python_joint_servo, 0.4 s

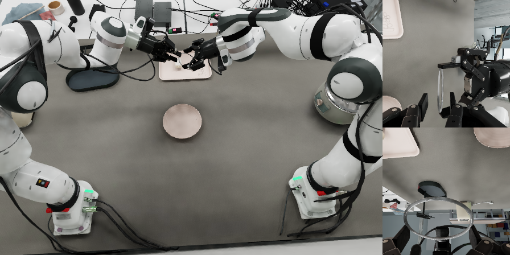R joints 23 20 16 -109 85 147 66, 522 15 290, 10 86 -50, -99 12 0, 86. L joints -19 18 -10 -108 -72 125 25, 523 45 307, -11 -86 -50, -6 -50 86, 37. Camera -202 19 1081, 44 -2 -90, -6 -100 -1
right.servo_j([0.408, 0.348, 0.272, -1.910, 1.476, 2.566, 1.147])
right.gripper.move(0.086)
left.servo_j([-0.333, 0.318, -0.174, -1.886, -1.249, 2.188, 0.432])
left.gripper.move(0.037)

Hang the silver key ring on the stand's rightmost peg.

right.servo_j([0.408, 0.348, 0.272, -1.910, 1.476, 2.565, 1.142])
right.gripper.move(0.068)
left.servo_j([-0.347, 0.344, -0.183, -1.868, -1.257, 2.210, 0.435])
